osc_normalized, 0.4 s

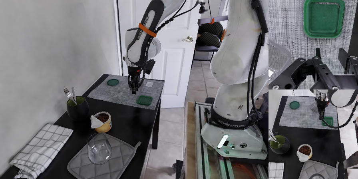R 428 -207 71, 1 0 -100, 0 100 0, 36. Camera 184 503 559, 28 -79 -54, -95 -31 -4

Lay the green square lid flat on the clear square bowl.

[0.005, 0.001, 0.002, 0.000, 0.000, 0.000, 0.16]
